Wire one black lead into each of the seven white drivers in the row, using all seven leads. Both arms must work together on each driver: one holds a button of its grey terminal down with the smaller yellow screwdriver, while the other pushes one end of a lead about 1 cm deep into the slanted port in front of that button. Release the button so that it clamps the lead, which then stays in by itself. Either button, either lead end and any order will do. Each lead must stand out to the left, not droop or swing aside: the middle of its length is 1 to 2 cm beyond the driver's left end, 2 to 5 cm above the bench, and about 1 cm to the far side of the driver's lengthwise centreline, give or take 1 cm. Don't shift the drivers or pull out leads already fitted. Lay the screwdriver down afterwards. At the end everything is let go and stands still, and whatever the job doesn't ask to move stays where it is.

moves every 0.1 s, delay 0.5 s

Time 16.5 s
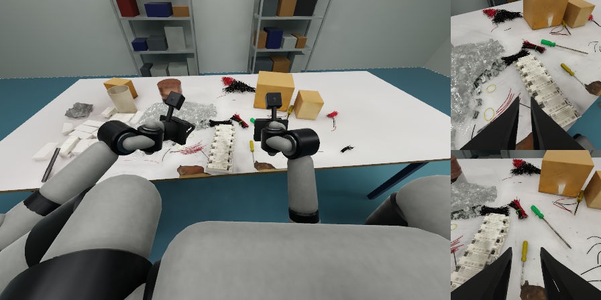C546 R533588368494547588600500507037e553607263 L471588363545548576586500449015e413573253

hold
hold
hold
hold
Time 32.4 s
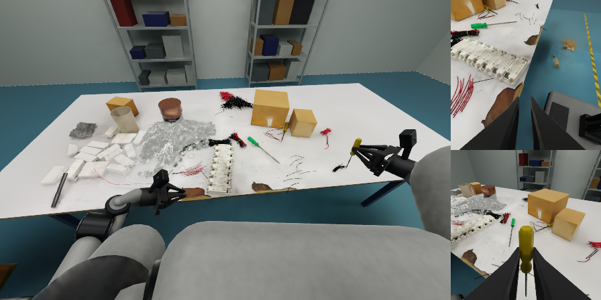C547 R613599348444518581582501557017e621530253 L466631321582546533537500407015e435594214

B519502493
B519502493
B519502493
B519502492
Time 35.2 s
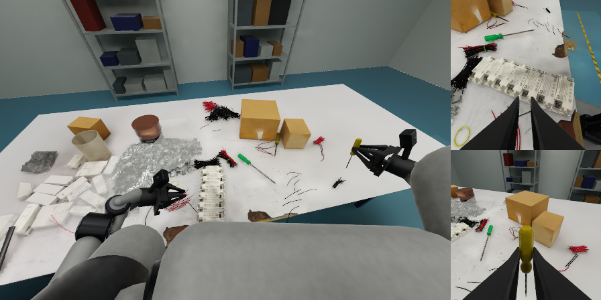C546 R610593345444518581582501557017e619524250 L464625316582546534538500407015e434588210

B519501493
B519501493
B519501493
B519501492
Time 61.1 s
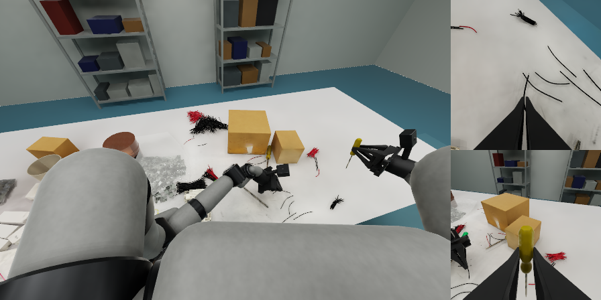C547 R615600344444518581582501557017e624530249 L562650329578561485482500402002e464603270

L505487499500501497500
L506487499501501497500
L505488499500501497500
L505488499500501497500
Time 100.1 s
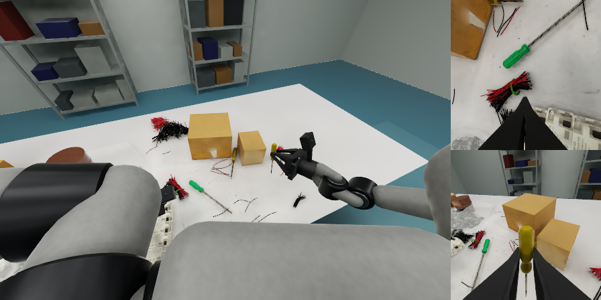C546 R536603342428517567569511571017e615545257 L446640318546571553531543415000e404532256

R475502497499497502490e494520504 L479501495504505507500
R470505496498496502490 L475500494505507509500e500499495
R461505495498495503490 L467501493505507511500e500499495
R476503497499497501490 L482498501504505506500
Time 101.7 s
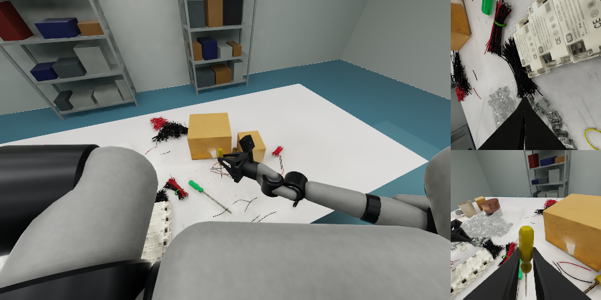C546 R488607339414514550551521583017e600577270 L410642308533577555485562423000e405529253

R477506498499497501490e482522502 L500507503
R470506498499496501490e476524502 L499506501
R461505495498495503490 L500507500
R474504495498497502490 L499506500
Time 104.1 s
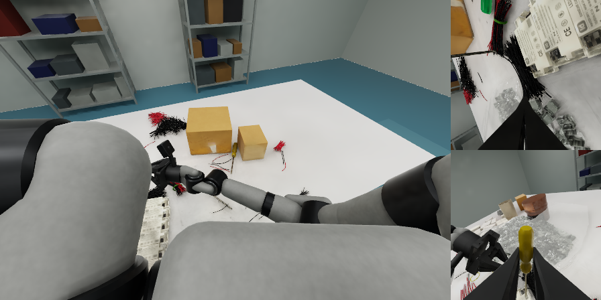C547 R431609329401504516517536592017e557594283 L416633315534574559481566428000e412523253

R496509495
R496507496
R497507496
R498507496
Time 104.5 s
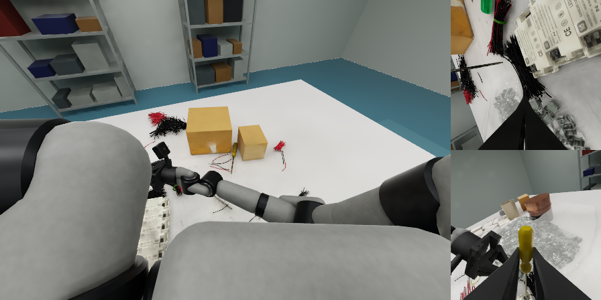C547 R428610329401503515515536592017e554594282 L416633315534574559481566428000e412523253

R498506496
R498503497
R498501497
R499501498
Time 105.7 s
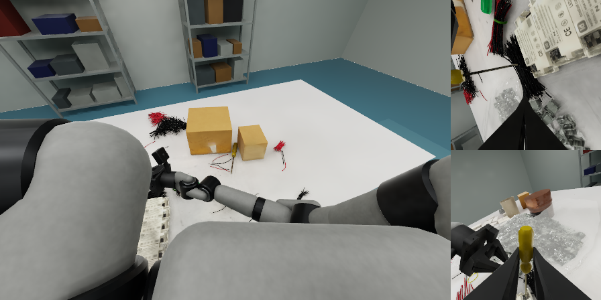C547 R427614327401503514515536592017e552595281 L416633315534574559481566428000e412523253

R501492501 L500497498500500500518
R509484505500501499490 L506494498499500498512
R517480509501503498490 L511491498497499497500
R528486514502505497490 L519492502495498495500
R535496515501507496490 L524495504493497493500
R539500516501508495490 L527498505492497491500
R538499516502508495490 L527498505492497491500
R538498516502508496490 L527498507492497491500
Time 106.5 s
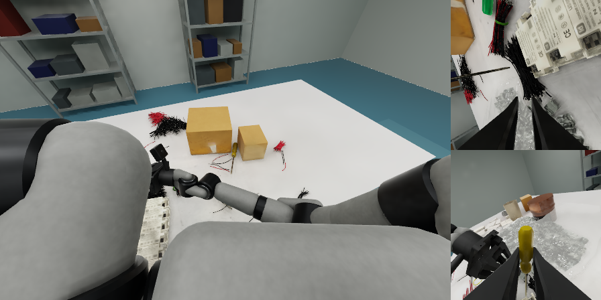C547 R428607327401502514514536592017e554594282 L417632314534574558481566427017e412522253

R539499516502508496490 L529498508492497491500
R528502512501505496490 L521498507495498494500
R528501511501505496490 L522497508496498494500
R533498511501507496490e524498492 L524498508494497492500
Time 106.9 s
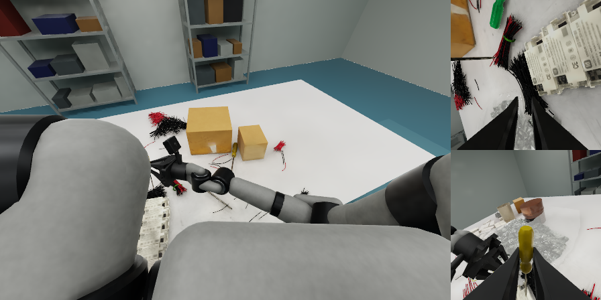C547 R440603331403504522522533592017e565593282 L426631315538577552489559420017e412520252

R539495513502508496490e528496490 L530498510493497491500
R528502510501506497490 L521498508495499494500
R528505506500504496490 L521498505495498494500
R534501506501505497490 L524498503494497492500
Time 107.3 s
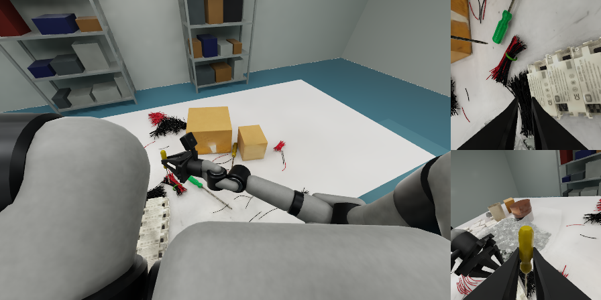C547 R452601334405507529530530590017e576591280 L435630316544578545498551414017e412520252

R541499508502507497490 L530497503493497490500
R530503507501505497490 L521499502495498493500
R529501506500505498490 L521499499496497494500
R534498506501505498490e523493486 L524500495495496492500
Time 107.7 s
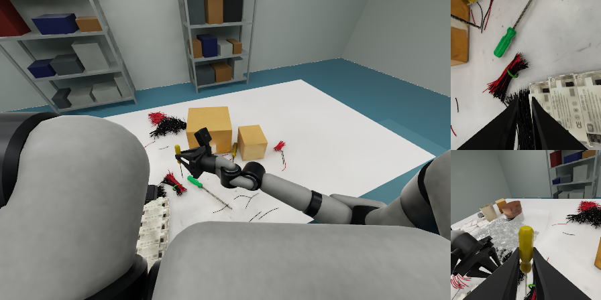C547 R464599337407509536538527589017e586589277 L443630318549578539507542409017e412522253

R541497507502506497490e527489484 L530499492494496490500
R529505503500505497490 L521502492495497493500
R528504501500504498490 L522502491495497493500
R533498504501505498490 L526503489494495491500
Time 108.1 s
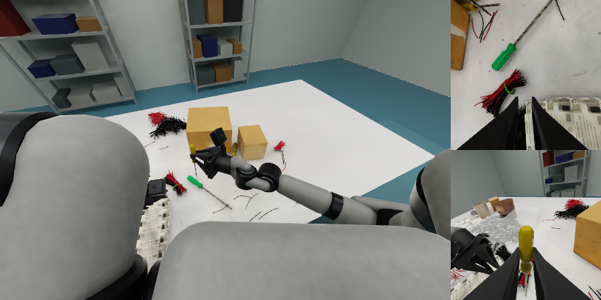C547 R476598338410512541543524587017e594585274 L451630319555576536513535407017e412523254

R541498506501506497490 L532503486493495489500
R529501504500505497490 L522503490495497493500
R529501503500505498490 L520502492495496493500
R534498504501505498490 L524501491494494491500
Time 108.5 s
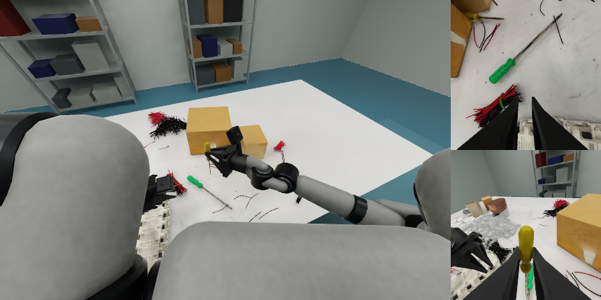C547 R488597339413513547548521585017e602581269 L459629318560572535521529406017e412524254

R541499506502506497490e522465493 L530502488493494489500
R529502503500504497490e515471497 L521502492496496493500
R529500504501504497490 L520503495496497494500
R535497506502506497490 L524505494495496493500
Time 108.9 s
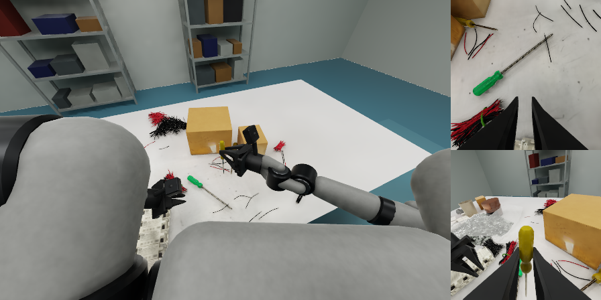C547 R500595340415514552553519582017e610574265 L468629314565568533528519406017e412526255

R540497506502506497490 L530506493495495491500
R529501504500504497490 L522505494496496494500
R528500503500504497490e506470497 L519510500498498497500
R532496503501504498490e506465496 L521515505499498497500
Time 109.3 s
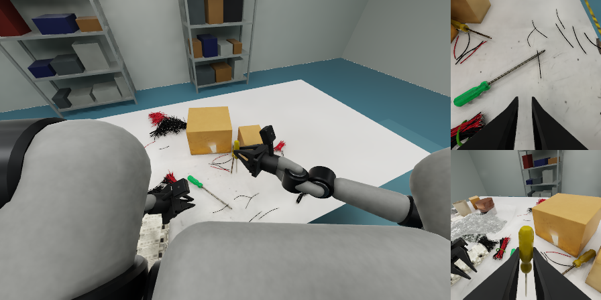C547 R512595340418515556558518580017e616563262 L477630310570564532534509407017e412529255

R540494506503505497490 L526518505498499497500
R531498506502505497490 L515514505
R528500504501504497490 L510508506
R533497505501505498490 L506509505
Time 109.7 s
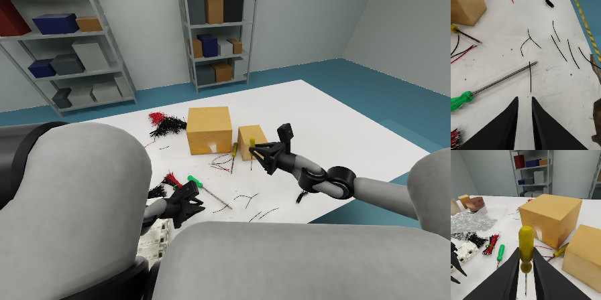C547 R524593342423516561563515576017e621553259 L485632308573560532539502408017e411535257

R541497505501505497490 L505511505
R530498504501504497490 L505507503
R529498504502504497490 L502504502
R533496504502505498490 L499503502
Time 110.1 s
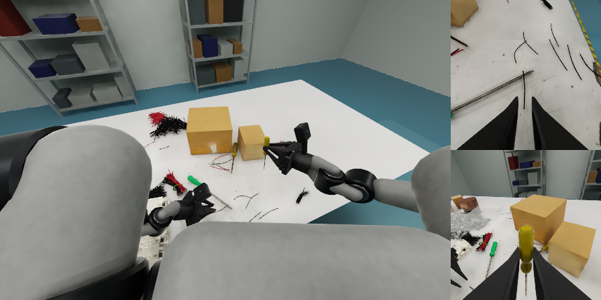C547 R536592342426516566568512573017e623542256 L494637309575559530538499408017e412543260

R541498505501506496490 L499503502
R529499503501504497490 L498502502
R528497503501503498490 L499502501
R534496503501504498490 L499502501
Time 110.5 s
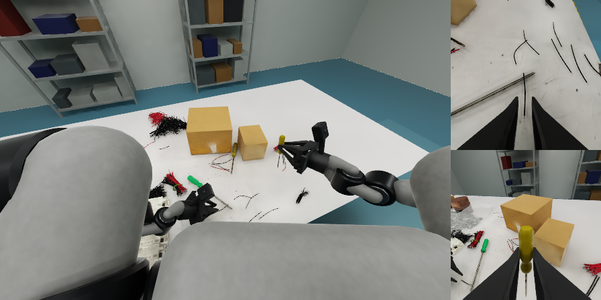C547 R548590343430515570572510569017e623532253 L496639310575559530539498408017e413546261

R541496505502506496490 L499502501
R529497504501504497490
R524497503501503498490
R525496503501504499490
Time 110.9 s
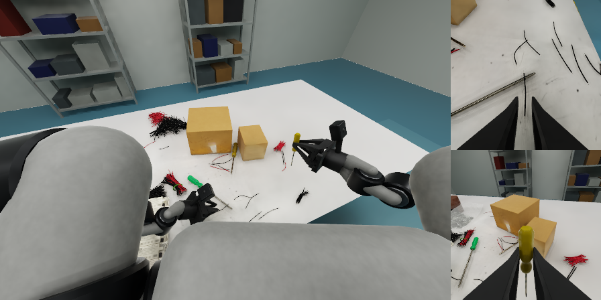C547 R560589343434516574575507565017e622526251 L496640310575559531539499408017e413547261

R527498503501504498490
R521497503501503498490
R518497503501503499490
R514497502
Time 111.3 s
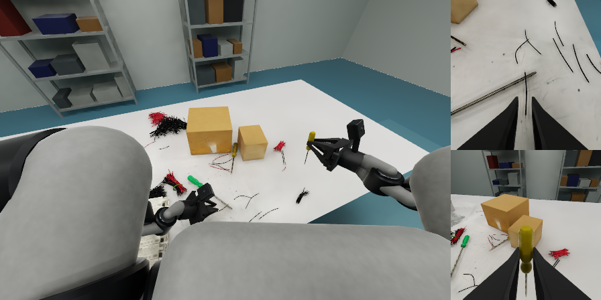C547 R572588344439517577579504562017e622521250 L495640311574559531540499408017e413547261

R512499502
R511498502501502498490
R511498502
R511498502
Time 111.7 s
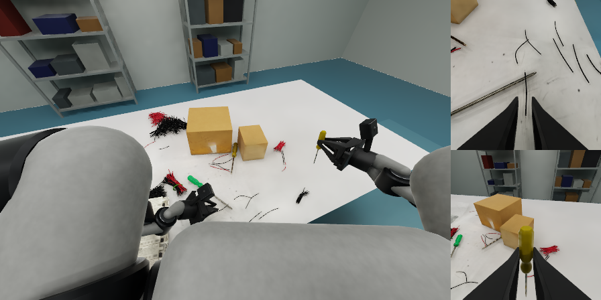C547 R580587345442517580581502558017e621519249 L495640311574559531540498408017e413547262

R511498502
R508498502
R506498502
R504498502
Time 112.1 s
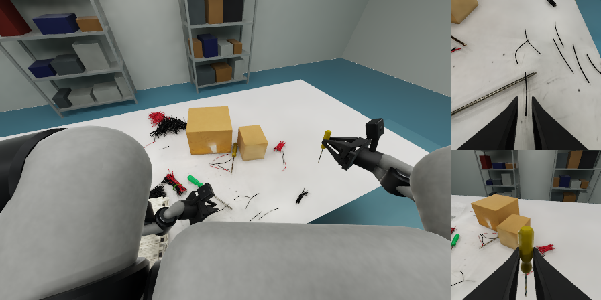C547 R583587345443517581582501557017e621518249 L495640311574559531540498408017e413547262

R503498502
R503498502
R503499502
R502499501
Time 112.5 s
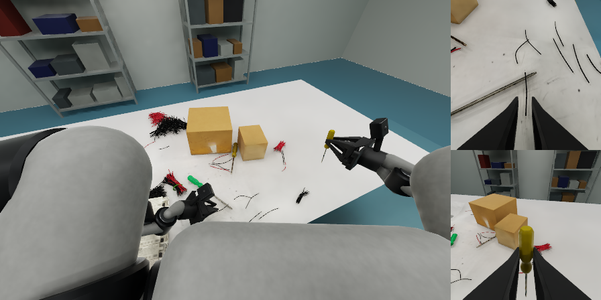C547 R586587345444517581582501557017e621518249 L495640311574559531540498408017e413547262

hold
hold
hold
hold
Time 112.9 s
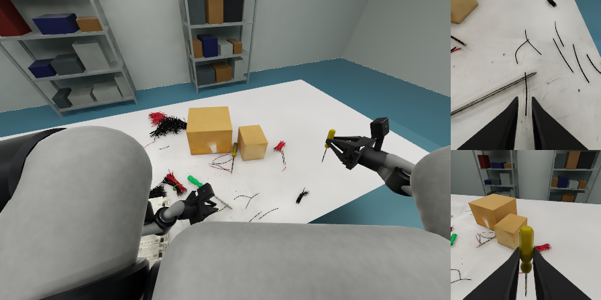C547 R586586345444517581582501557017e621517249 L495640311574559531540499408017e413547262

L503506500
L506510501
L508512500
L508510500
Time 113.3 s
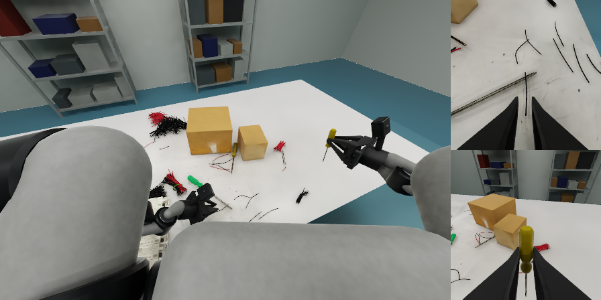C547 R586586345444517581582500557017e621517249 L495640311574559531540499408017e413548262

L506509500
L504508500
L503509499
L502507499
L503505499
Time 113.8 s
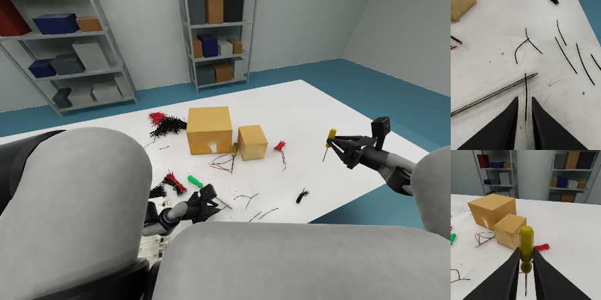C547 R586586345444517581582500557017e621517249 L498643311574559531540498409017e414551263

L502505500
L501505500
L500505498
L500504498
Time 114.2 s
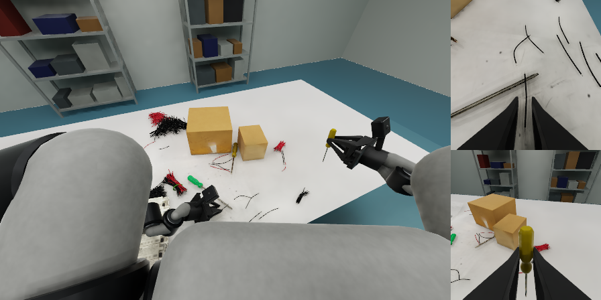C547 R586586345444517581582500557017e621517249 L499646312575559531540498408017e414553263

L500503498
L500503498
L500503498
L500503498
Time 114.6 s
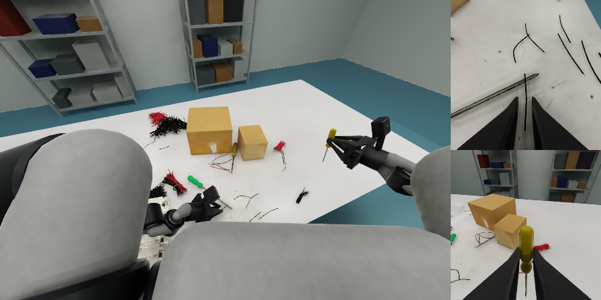C547 R586586345444517581582500557017e621517249 L499646312574559532540498408017e415555263

L500503498
L500503498
L500503498
L500503498
L500503498
L500503498
L500503498
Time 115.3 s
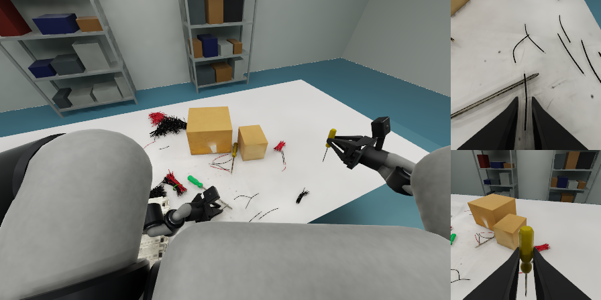C547 R586586345444517581582500557017e621517249 L499646312575559532540499408017e415555263

L500503499
L500503498500500500495
L500503498500500500495
L500503498500500500494
L500503497499500500495
L501502498499500500495
L501502498499500500495
L501502498
L501502498
L501502498
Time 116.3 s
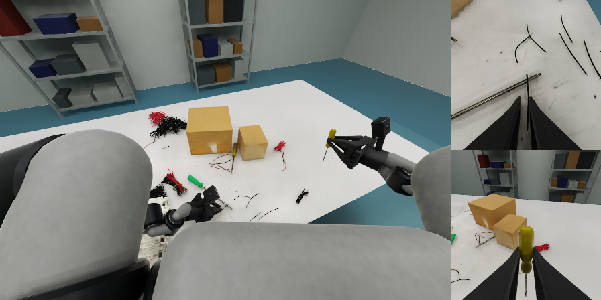C547 R586586345444517581582500557017e621517249 L499647313574558533540500409009e415555263

L501502498
L500499497499501500506
L499496497
L494496494
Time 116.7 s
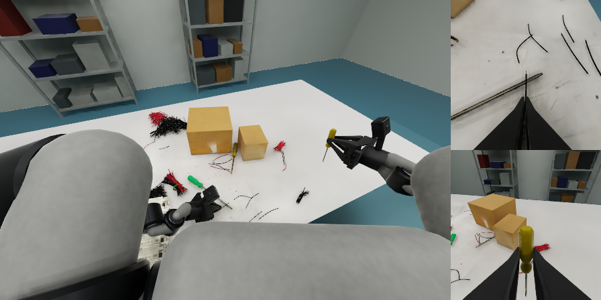C547 R586586345444517581582500557017e621517249 L499647313574558533541500409002e415555263

L489496494
L485497495
L484497495
L491497497
L492499497
L492500497
L492501498
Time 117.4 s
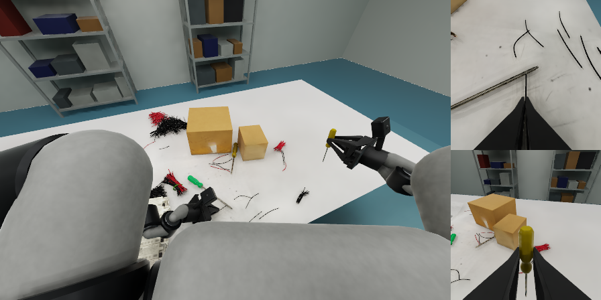C547 R586586345444517581582500557017e621517249 L495646311574560532540499408002e414552262

L496501500
L500500501
L500500501501500499517
L499500502501500500517
